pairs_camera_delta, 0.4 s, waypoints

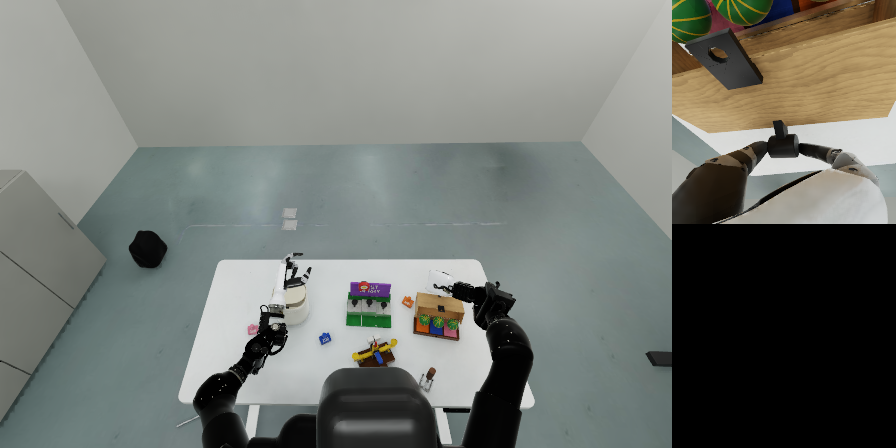R 394 253 1210, 32 44 84, -87 -21 44, 25, tips -25 134 201, -32 177 214, -39 127 163, -60 130 156, -81 134 150. L -104 131 1081, 85 -53 5, -52 -81 28, 49, tips 28 107 189, 29 190 199, 37 127 148, 58 132 141, 79 136 135. Camera 1126, -3 -68 -73

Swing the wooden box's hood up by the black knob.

R: position x=-1 y=+2 z=+5 rotation rx=-0.2 ry=-0.3 rz=+0.2 grip=+15 thumb thumb_x=+0 thumb_y=-1 thumb_z=+0 index index_x=+0 index_y=+2 index_z=+0 | L: position x=+0 y=+0 z=+0 rotation rx=+0.0 ry=-0.1 rz=+0.1 grip=+5 thumb thumb_x=+0 thumb_y=+1 thumb_z=+0 index index_x=+0 index_y=-1 index_z=+0
